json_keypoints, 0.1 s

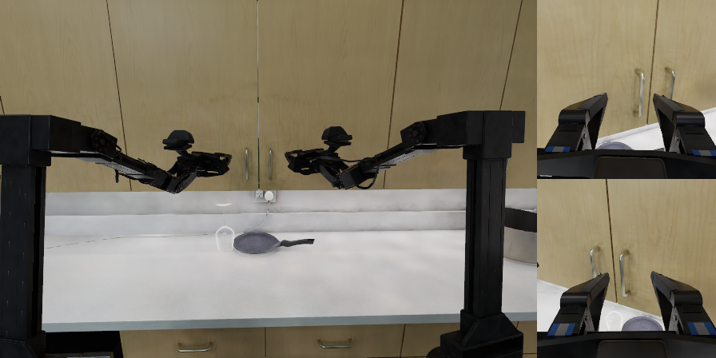R 565 -128 480, 89 42 16, 43 -90 -1, 53. L 574 98 474, 87 -47 17, -48 -88 2, 57. Camera -286 13 627, 96 -7 -25, -7 -100 0
{"right": {"points": [457.8, -179.0, 460.1, 549.2, -95.5, 480.2, 580.4, -161.1, 479.2]}, "left": {"points": [469.7, 154.5, 453.7, 555.1, 64.1, 474.9, 592.2, 131.9, 473.3]}}

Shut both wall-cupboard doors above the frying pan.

{"right": {"points": [450.8, -184.4, 453.1, 543.3, -101.8, 472.3, 573.8, -168.5, 471.6]}, "left": {"points": [461.3, 159.9, 453.2, 547.1, 70.0, 474.4, 583.8, 138.0, 473.5]}}
